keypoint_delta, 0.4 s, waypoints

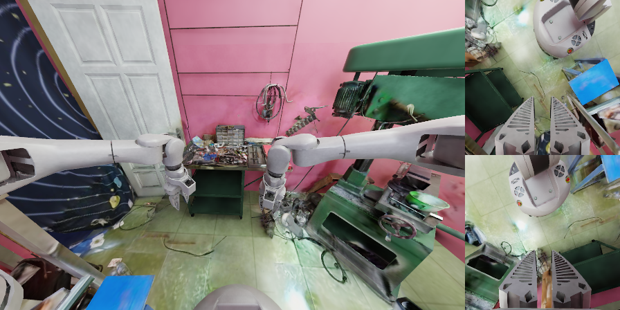R 165 531 402, 4 99 11, -91 -1 41, 39. L -254 534 436, -10 99 6, -53 0 -85, 42. Base. Camera 649, 0 50 86, 100 0 0

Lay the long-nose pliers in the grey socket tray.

R493449488498495553478496499 L498445496480497547505496512
